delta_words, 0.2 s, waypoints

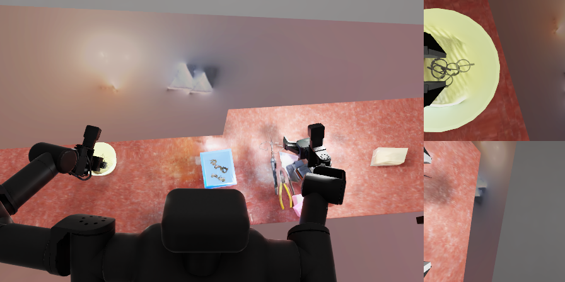R 339 1120 455, -18 57 80, 97 -2 23, 107. L -427 1215 360, 0 97 23, 98 5 -21, 31. Camera 1259, 1 94 35, 100 -1 0

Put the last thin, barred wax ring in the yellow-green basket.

L up 18 tipaway 0 open 1
